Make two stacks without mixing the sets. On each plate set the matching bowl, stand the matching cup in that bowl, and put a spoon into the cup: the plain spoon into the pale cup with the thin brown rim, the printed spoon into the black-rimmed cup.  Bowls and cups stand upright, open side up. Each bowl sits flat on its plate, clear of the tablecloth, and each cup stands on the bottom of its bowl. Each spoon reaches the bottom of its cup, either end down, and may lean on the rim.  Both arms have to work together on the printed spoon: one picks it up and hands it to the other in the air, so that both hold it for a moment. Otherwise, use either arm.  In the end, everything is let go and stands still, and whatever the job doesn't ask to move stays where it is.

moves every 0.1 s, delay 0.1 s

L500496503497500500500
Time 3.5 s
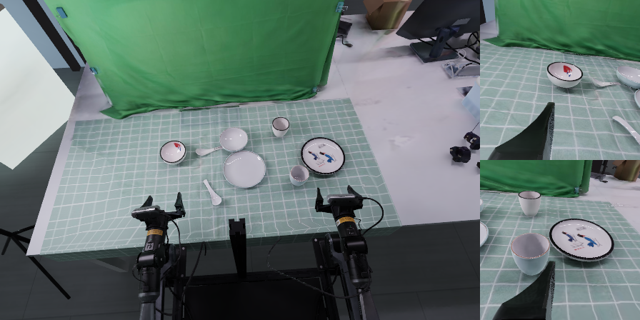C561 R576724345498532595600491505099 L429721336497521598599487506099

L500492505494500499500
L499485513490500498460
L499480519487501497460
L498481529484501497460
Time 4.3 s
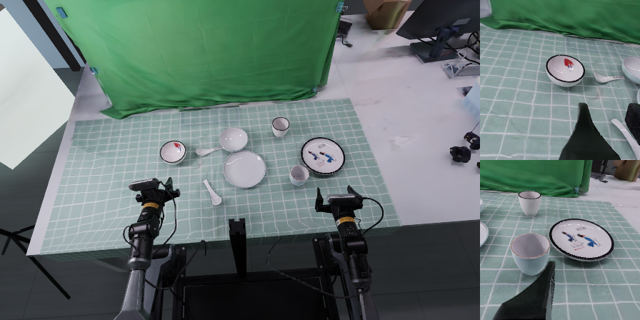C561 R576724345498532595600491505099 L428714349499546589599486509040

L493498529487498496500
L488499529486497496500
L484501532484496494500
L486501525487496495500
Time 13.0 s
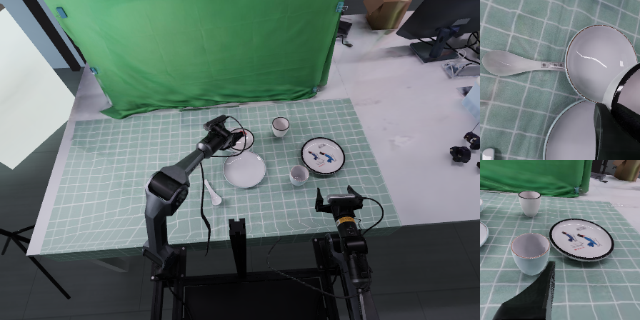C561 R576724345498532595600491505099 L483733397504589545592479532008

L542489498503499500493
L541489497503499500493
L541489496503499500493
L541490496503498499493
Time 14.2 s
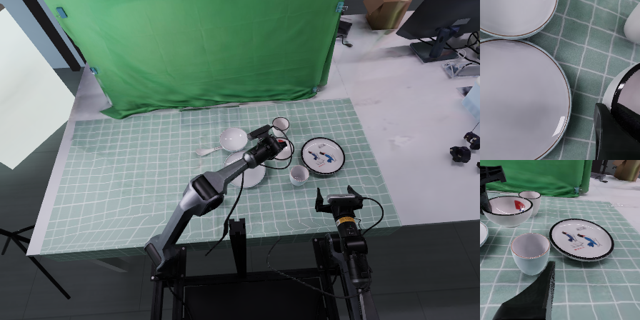C561 R576724345498532595600491505099 L522738389504590544593480532008

L511495501504499499493
L507495502504499499493
L503494504504499499493
L502494505504498498493
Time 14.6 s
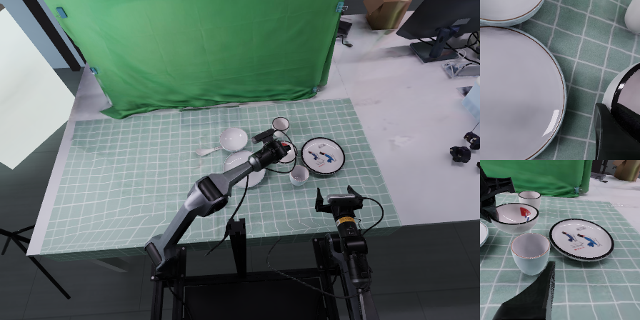C561 R576724345498532595600491505099 L525741388503590544593481532008

L502495506504499498493
L501497505504499498493
L501497505504500499493
L501496505504499499493
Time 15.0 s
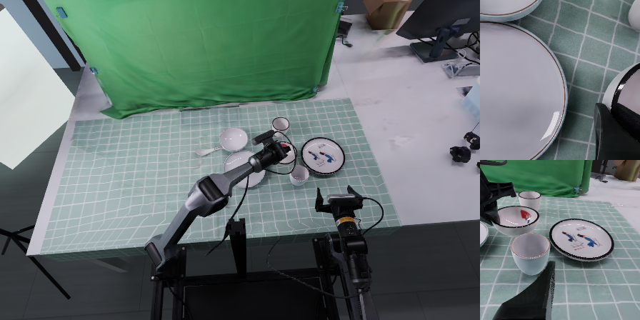C561 R576724345498532595600491505099 L525744388503590544593481533008

L501492505504499498493
L501489505504499498493
L502488505504500498493
L502486505504500498493
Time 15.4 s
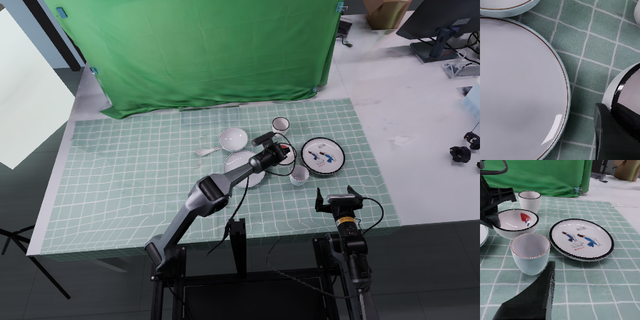C561 R576724345498532595600491505099 L525746388502590544592481533008

L501486505504500499493
L501487505504500499493
L501487505504500499493
L501487505504500499493
L501486505504500498493
L501487505504500498493
L502488504503500498493
L501488504503500499493
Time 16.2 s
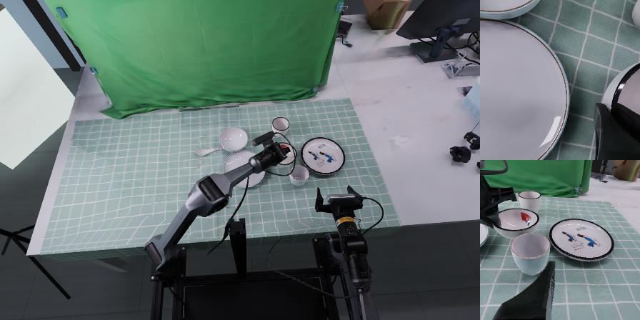C561 R576724345498532595600491505099 L525745388503589545593481533008

L501488504503499499493
L501488503503499499493
L500489503
L500490502
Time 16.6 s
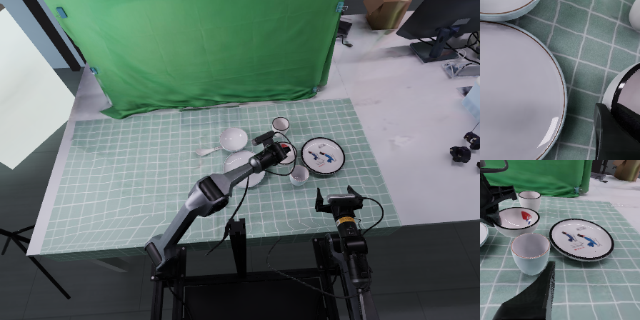C561 R576724345498532595600491505099 L526745389503589546592480532008

L500490502
L500490502
L500490502
L500490502
L500491502
L500493501
L500495501
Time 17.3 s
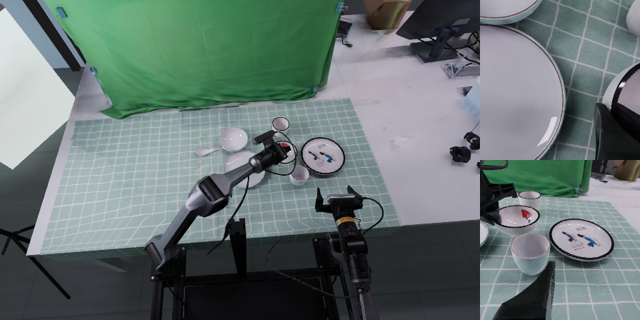C561 R576724345498532595600491505099 L526744389503588547592480533008

L500496501
L500496501
L500496500
L500496500
L500504500
L500512500500500501493
L500516501
L501517501
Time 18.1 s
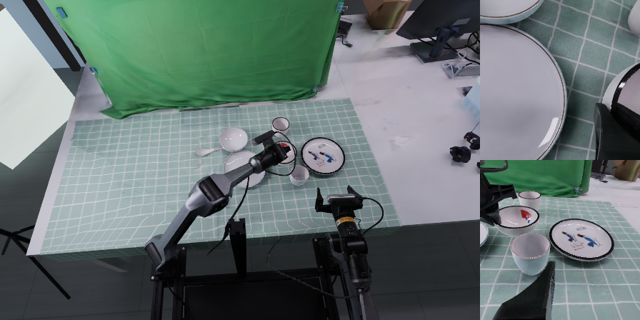C561 R576724345498532595600491505099 L525745389502588547592480533008

L502517501
L501515500
L501512500
L501509500
